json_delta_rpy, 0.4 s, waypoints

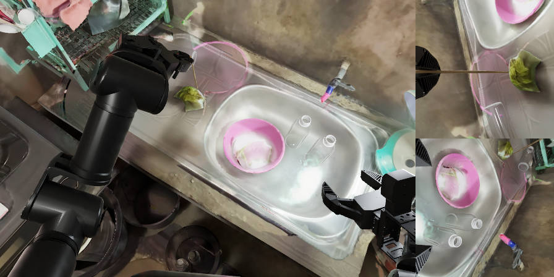R 370 -324 297, 78 24 -58, 30 -95 0, 94. L 672 53 353, 57 -49 -66, 72 68 12, 3. Camera 136 -13 986, 43 1 -90, 2 -100 0

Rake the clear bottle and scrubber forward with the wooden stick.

{"left": {"position": {"x": -14.6, "y": 6.1, "z": -0.5}, "rotation": {"roll": -0.3, "pitch": 0.0, "yaw": 0.0}, "grip": 0.00}}
